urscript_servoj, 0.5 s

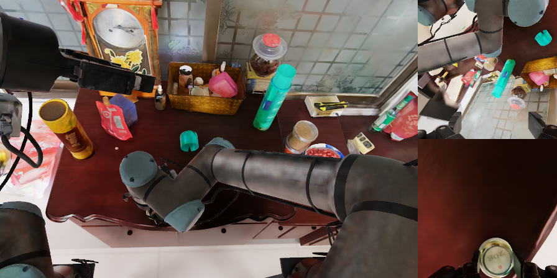R joints 139 -73 119 -135 -90 -71, 224 112 134, -1 -1 -100, -87 -50 1, 46. L joints 25 -133 110 -122 -89 -31, 272 90 658, 36 -72 -59, 64 65 -40, 87. Camera -10 14 959, 51 -8 -86, -3 -100 8
servoj([2.4319, -1.2796, 2.0695, -2.3548, -1.5725, -1.2305]) # right
rq_move(120) # right
servoj([0.4292, -2.3127, 1.9244, -2.1228, -1.5479, -0.5401]) # left
rq_move(1) # left

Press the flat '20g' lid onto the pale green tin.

servoj([2.4314, -1.3326, 2.0406, -2.2778, -1.5722, -1.2294]) # right
rq_move(238) # right
rq_move(0) # left
